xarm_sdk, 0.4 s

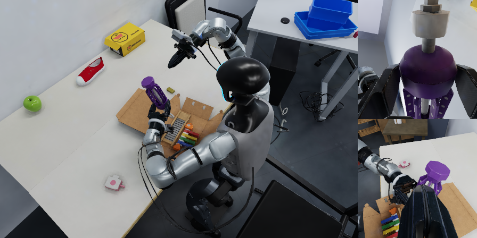R 299 11 363, 17 88 -44, 98 -21 -4, 0. L 311 60 192, 48 -87 11, 82 40 -41, 57. Camera -145 516 958, 37 -46 -81, -78 -63 0
right.set_servo_cartesian([299.0, 11.2, 363.3, -175.4, -63.9, 73.8])
right.set_gripper_position(0)
left.set_servo_cartesian([311.1, 60.1, 192.4, -75.3, 65.2, -137.6])
left.set_gripper_position(606)

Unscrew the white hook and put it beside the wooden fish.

right.set_servo_cartesian([299.9, -5.7, 360.3, -167.9, -60.3, 65.4])
left.set_servo_cartesian([307.3, 58.9, 187.4, -86.7, 46.9, -140.6])
left.set_gripper_position(420)
